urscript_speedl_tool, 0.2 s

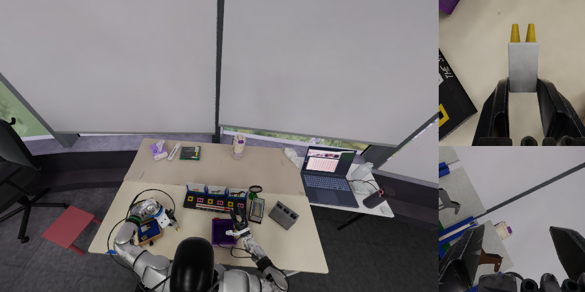R 107 859 354, -38 -31 87, 45 -89 -12, 64. L -213 951 316, 55 82 -17, -68 32 -67, 25. Camera 1019, 2 74 67, 100 -3 0

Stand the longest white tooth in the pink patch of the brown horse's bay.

speedl(in_tool([0.092, 0.004, 0.045, 0.02, 0.94, -0.85]), a=5) # right
rq_move(75) # right
speedl(in_tool([0.101, -0.127, 0.092, 0.64, 0.68, -0.31]), a=5) # left
rq_move(255) # left
